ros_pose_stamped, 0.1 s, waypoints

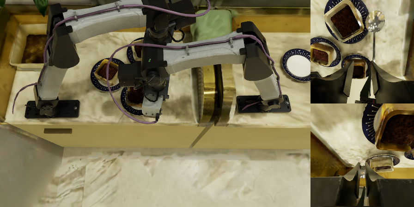R 71 -9 95, 17 -8 -98, 17 98 -5, 10. L 159 4 143, 36 -1 -93, -23 -97 -8, 38. Camera -287 16 830, 35 -1 -94, -2 -100 0
right_pose: {position: {x: 0.0706, y: -0.0088, z: 0.0954}, orientation: {x: 0.084, y: 0.992, z: -0.033, w: 0.089}}
right_gripper: {position: 0.0103}
left_pose: {position: {x: 0.1591, y: 0.0043, z: 0.1431}, orientation: {x: -0.976, y: 0.122, z: -0.180, w: 0.018}}
left_gripper: {position: 0.0380}

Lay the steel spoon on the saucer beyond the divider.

right_pose: {position: {x: 0.0767, y: -0.0273, z: 0.1418}, orientation: {x: 0.106, y: 0.984, z: 0.015, w: 0.143}}
right_gripper: {position: 0.0000}
left_pose: {position: {x: 0.1717, y: 0.0282, z: 0.1468}, orientation: {x: -0.978, y: 0.139, z: -0.150, w: -0.026}}
left_gripper: {position: 0.0383}
